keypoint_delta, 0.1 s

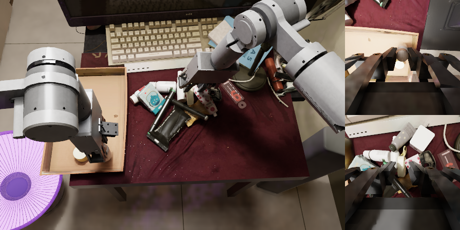R 83 693 384, -15 96 23, 99 13 9, 28. L -144 664 201, 0 100 -1, 9 -1 -100, 24. Camera 756, 3 92 40, 100 -4 0

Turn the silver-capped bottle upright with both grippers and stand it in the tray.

R498512503504499501495498500 L501504499498500505499500495
